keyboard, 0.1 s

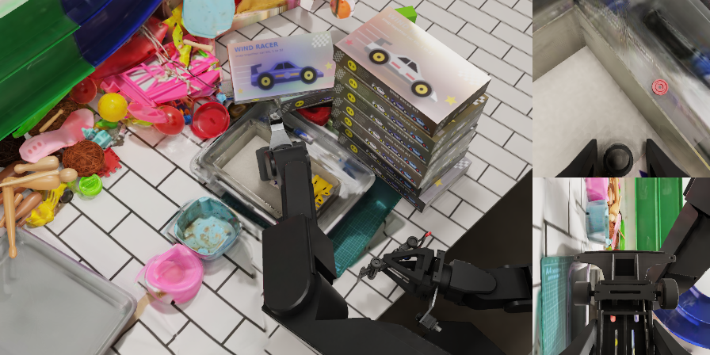R 224 1066 445, -95 0 30, 0 -100 0, 36. L 23 1124 710, -11 81 57, 98 -1 21, 33. Camera 1151, 0 86 51, 100 0 0

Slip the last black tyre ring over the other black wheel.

R> x36
